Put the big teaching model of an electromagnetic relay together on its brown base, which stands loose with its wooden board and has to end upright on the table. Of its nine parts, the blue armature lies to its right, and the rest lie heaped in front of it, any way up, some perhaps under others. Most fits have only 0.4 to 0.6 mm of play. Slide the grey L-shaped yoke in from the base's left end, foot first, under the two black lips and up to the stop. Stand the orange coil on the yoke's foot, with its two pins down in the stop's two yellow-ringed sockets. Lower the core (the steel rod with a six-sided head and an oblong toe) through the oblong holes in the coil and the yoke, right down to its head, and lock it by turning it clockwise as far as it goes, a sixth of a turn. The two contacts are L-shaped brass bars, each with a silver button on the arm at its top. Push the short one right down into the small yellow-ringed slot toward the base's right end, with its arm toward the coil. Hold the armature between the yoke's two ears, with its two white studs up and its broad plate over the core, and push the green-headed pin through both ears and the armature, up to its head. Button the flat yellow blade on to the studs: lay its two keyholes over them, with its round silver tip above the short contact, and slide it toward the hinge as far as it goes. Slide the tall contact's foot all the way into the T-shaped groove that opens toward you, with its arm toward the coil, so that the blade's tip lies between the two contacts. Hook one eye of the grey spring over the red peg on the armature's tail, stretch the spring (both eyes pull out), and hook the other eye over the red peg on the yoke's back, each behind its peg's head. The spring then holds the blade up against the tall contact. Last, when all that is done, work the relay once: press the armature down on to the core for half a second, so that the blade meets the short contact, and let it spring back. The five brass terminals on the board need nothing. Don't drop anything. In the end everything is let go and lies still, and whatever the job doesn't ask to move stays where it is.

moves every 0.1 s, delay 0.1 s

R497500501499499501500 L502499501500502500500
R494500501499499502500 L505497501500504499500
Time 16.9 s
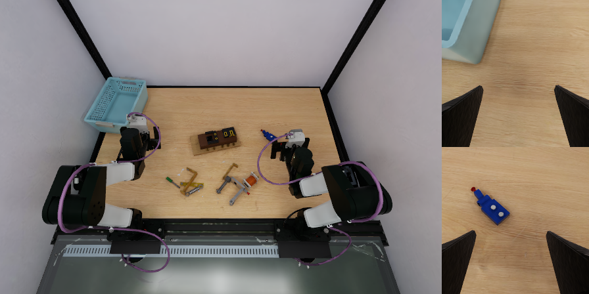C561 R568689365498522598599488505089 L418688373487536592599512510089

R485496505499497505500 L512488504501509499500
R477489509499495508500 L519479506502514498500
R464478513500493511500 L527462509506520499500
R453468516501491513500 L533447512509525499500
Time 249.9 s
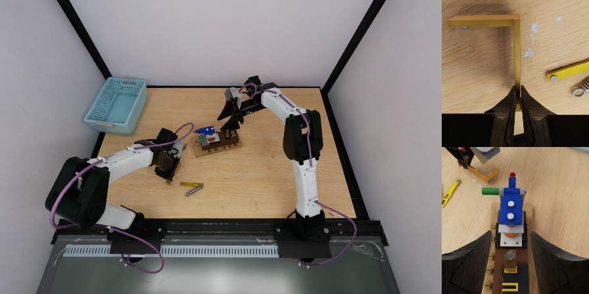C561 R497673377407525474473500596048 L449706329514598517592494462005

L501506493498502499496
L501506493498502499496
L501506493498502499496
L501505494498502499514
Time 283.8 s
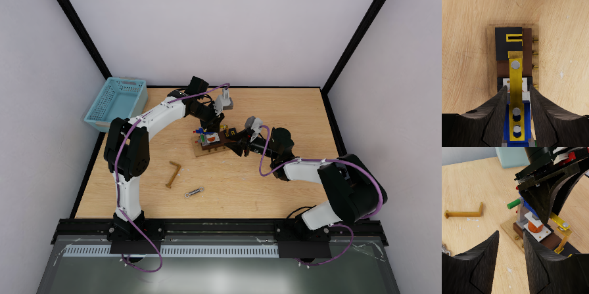C561 R505665352408502539539502592030 L499681376569571513524494403027

L491485496
L485479495
L481473495
L482472497
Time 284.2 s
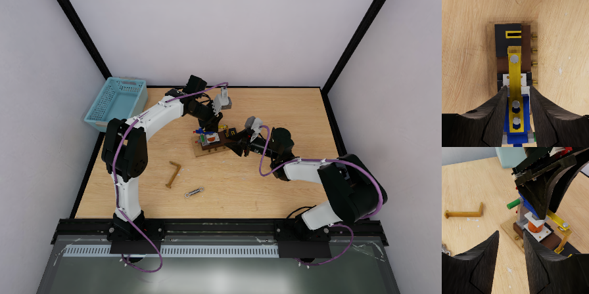C561 R505665352408502539539502592030 L496678375569571513524494403027

L484473498
L498472503505503495500
L508469506508504494500
L514469509510504492500
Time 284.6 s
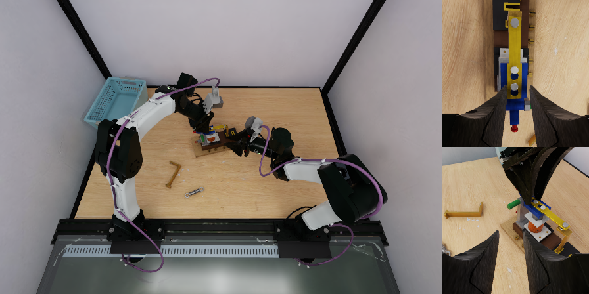C561 R505665352408502539539502592030 L487677372565575510528488405027

L515469510510504492500
L516470511510504492500
L516470511510504492500
L516470511510504491500
L516470511510504491500
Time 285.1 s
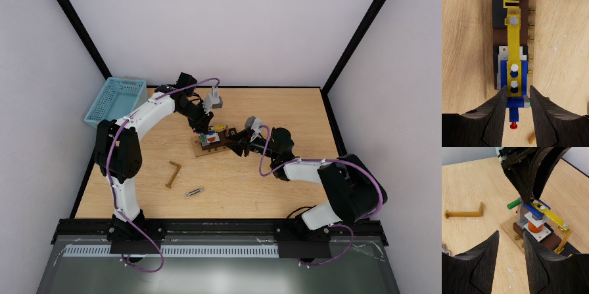C561 R505665352408502539539502592030 L487677372565576510528489405027

L516472510509504492500
L515477508508504492500
L512486506505503494500
L507497503502502496500
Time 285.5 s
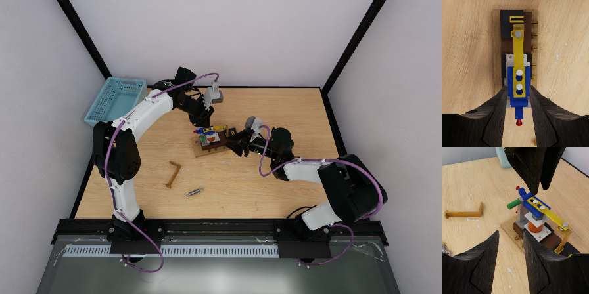C561 R505665352408502539539502592030 L489671375568572514526494404027

L504502501
L502504500
L500505500
L499506499
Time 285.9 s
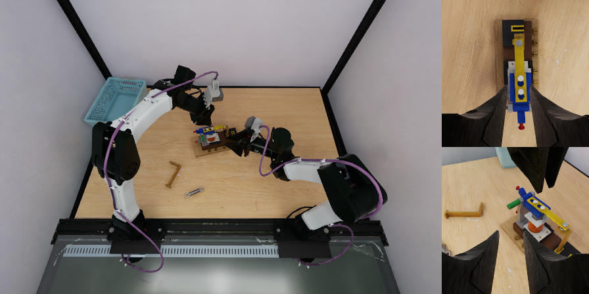C561 R505665352408502539539502592030 L490668376571569515524496403027

L499506499
L499506499
L499506499
L499506499
L499506499
L499506499
L499502490494497501500
L499498482489495500500
L494494460478488502500
L489489438467482504500
L479485426463474508500
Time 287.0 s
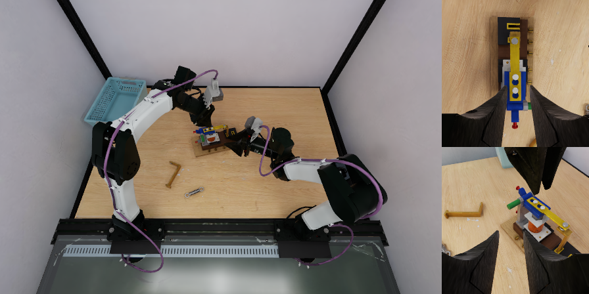C561 R505665352408502539539502592030 L490669372570570512529487405027

L470480423462469512500
L455488441468463520500
L443500458473460527500
L431517480480460535496
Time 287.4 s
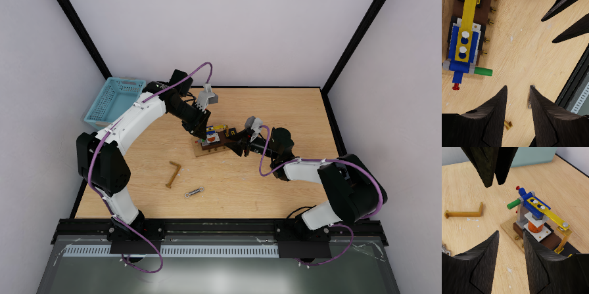C561 R505665352408502539539502592030 L484663354562578506553464423027

L422529493485461540500
L413536506490466544495
L410541513492471546500
L418551505489479544500
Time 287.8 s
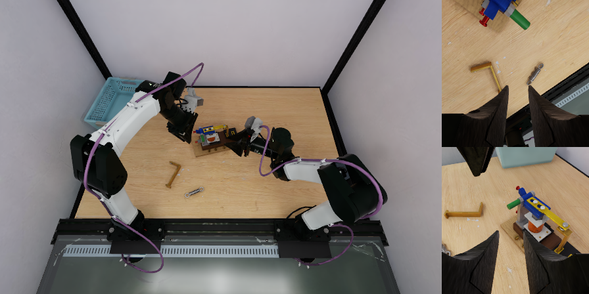C561 R505665352408502539539502592030 L467669353532594511583477449023

L428557496486485541500
L452555471481493530500
L473551452477497521500
L490541441477500512495
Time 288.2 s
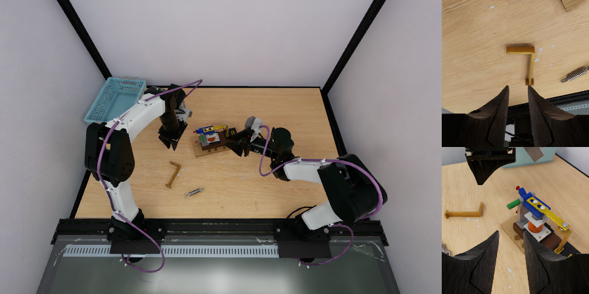C561 R505665352408502539539502592030 L450686352501600498592499461022

L501533439479501507495
L503527451485501505500
L501524462490500503500
L499517475493500502500
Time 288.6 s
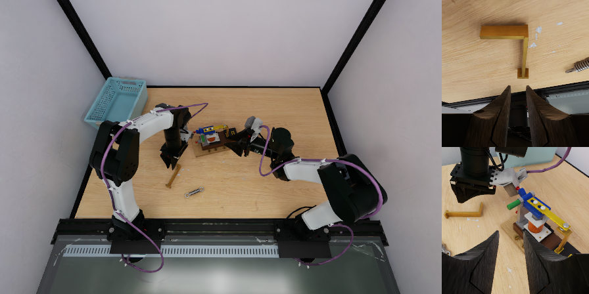C561 R505665352408502539539502592030 L450697336494598479592497460018

L497511482495500503500
L495504489497499503500
L494501491497499504500
L494500490497499504500
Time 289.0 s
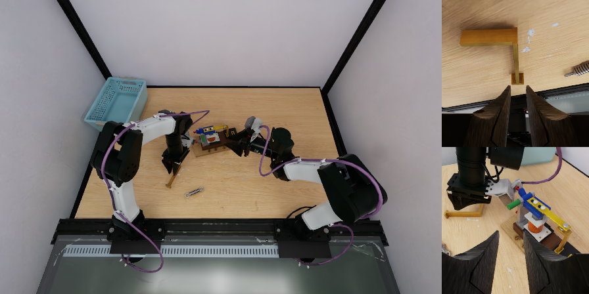C561 R505665352408502539539502592030 L451701333495597478591495459018

L494499491497499504500
L494499491497499504500
L494498490496499504500
L494498491497499504500
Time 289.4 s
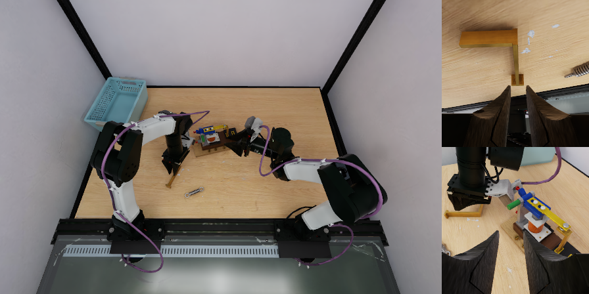C561 R505665352408502539539502592030 L451701333495597478591495460018

L494498492497499504500
L495498493497500504500
L496498496498500503500
L497498498
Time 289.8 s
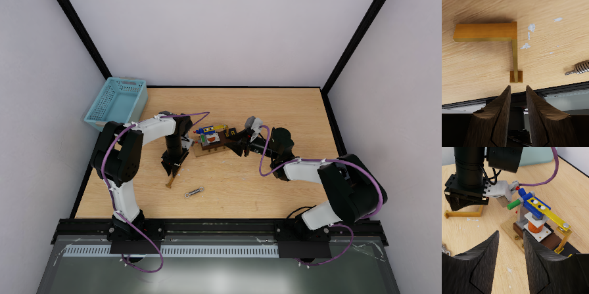C561 R505665352408502539539502592030 L450701331494597475592496461018

L498499500
L499500502
L500500502
L500500502
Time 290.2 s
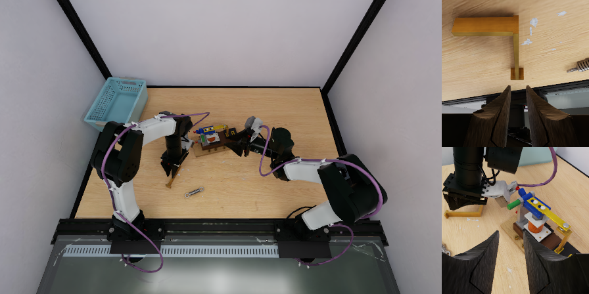C561 R505665352408502539539502592030 L449700330492596474592497461018

L501500502
L501500502
L501500502
L501500502
L501500502
L501500502
L500503503501500499500
L500506504
L499513503502500498500
L499520502503500498500
L499523498502501498500
L498524494
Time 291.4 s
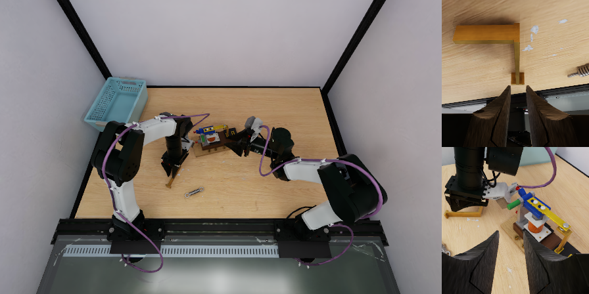C561 R505665352408502539539502592030 L449703330492597475592497461018

L498520494
L498517495500501499500
L498512497
L499509498
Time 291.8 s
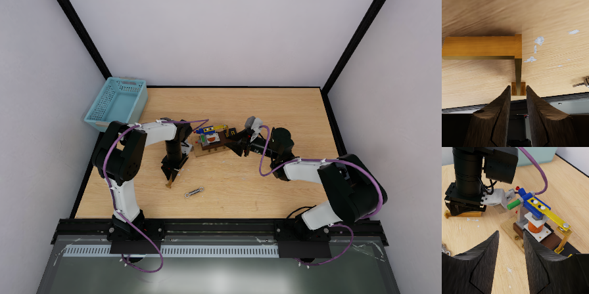C561 R505665352408502539539502592030 L448707329492596475592497461018

L498507497
L498506497
L498505497
L498505498
